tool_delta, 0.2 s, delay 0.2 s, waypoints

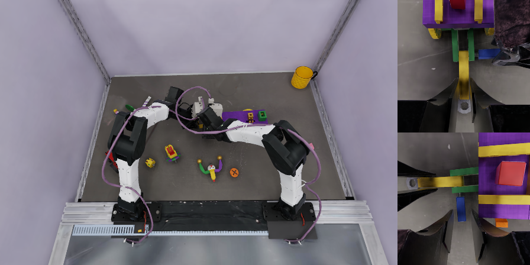R 6 915 513, -18 76 62, 98 19 5, 26. L -44 915 555, 77 64 7, 8 1 -100, 14. Camera 954, -4 87 49, 100 4 0

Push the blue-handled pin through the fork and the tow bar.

R510497501502505502501 L499497500501501497486
